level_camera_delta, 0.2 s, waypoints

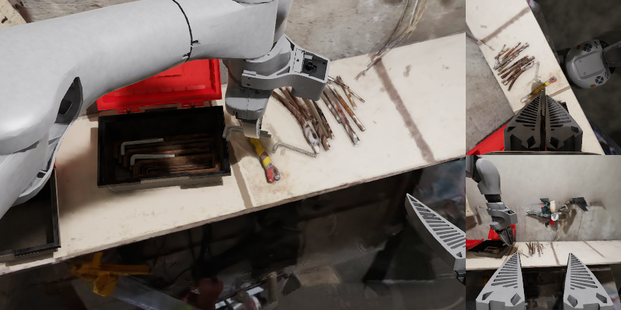R 286 655 335, -18 34 92, 98 -1 19, 119. L 34 773 515, 2 99 11, -21 11 -97, 9. Camera 874, 0 86 52, 100 0 0

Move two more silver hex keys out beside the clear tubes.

L568507488500529501493
